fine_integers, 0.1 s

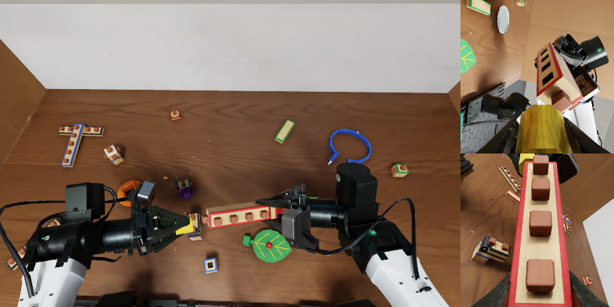R 212 -47 235, 9 97 -22, 78 6 62, 31. L 172 112 251, 23 -95 -20, 17 -17 97, 29. Camera 54 4 754, 49 3 -87, 3 -100 -2
21167,-4726,23464,-10082,-18839,-15775,3136,17190,11165,25091,17457,3198,791,2906

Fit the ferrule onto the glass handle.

20794,-4718,21520,-10585,-18728,-15216,0,17095,10972,25863,17299,2987,698,0
